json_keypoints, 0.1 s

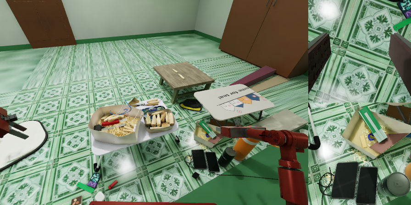R 593 -404 151, 71 1 -71, 2 -100 1, 94. L 508 639 203, 23 -19 -96, -74 -68 -4, 52. Base. Camera 106 -1 737, 77 1 -64, 1 -100 1
{"right": {"points": [508.4, -405.4, 236.2, 592.0, -347.2, 151.0, 594.3, -461.1, 151.6]}, "left": {"points": [480.5, 661.4, 317.5, 481.2, 614.9, 201.3, 533.9, 663.3, 204.3]}, "base": [0.0, 0.0, 0.000]}

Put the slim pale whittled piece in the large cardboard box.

{"right": {"points": [508.3, -405.8, 236.0, 591.9, -347.5, 150.8, 594.4, -461.3, 151.4]}, "left": {"points": [480.4, 661.3, 317.5, 481.7, 615.3, 201.3, 533.4, 662.9, 204.3]}, "base": [9.1, 1.0, -0.019]}
